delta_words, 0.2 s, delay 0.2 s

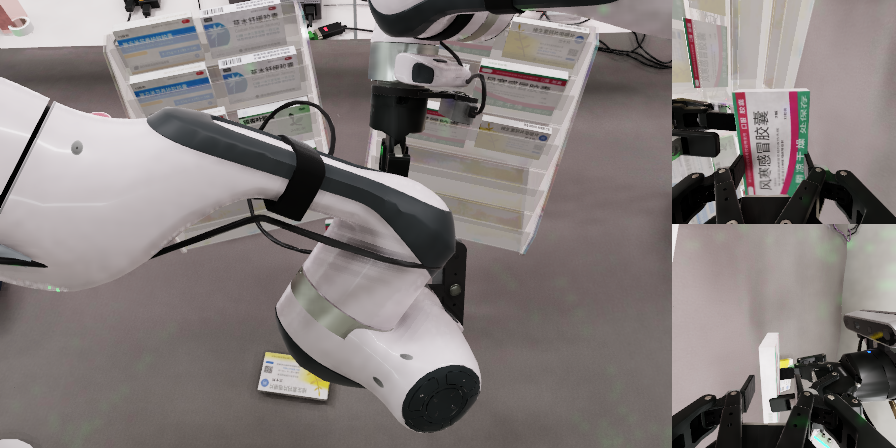R 55 581 372, -9 76 -64, -1 -64 -77, 50. L 16 624 338, -16 64 75, 2 76 -65, 69. Camera 799, -3 86 52, 100 4 0

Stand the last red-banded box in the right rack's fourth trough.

R right 0 close 1 L left 2 up 23 away 9 tipaway 1 tipleft 1 close 1
